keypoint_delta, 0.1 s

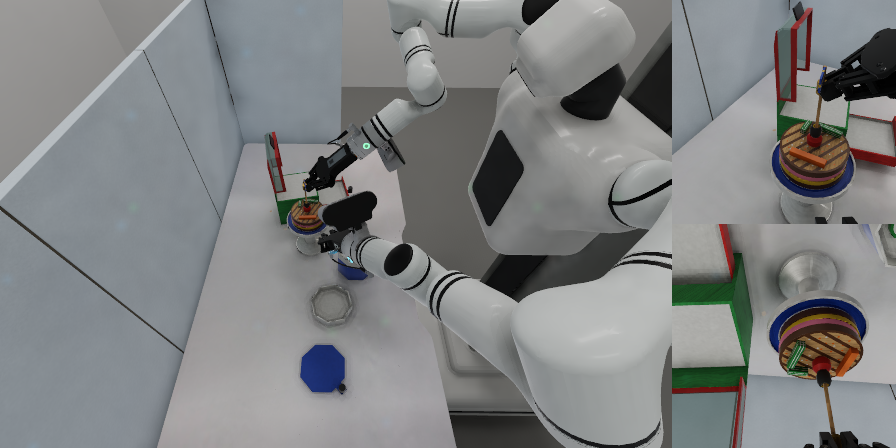R -65 495 527, -76 63 -16, 20 0 -98, 10. L -15 555 423, -37 64 67, 87 0 49, 16. Camera 730, 0 77 64, 100 0 0

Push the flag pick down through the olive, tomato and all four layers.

R500506500502500490498500511 L500500500496500498504500502
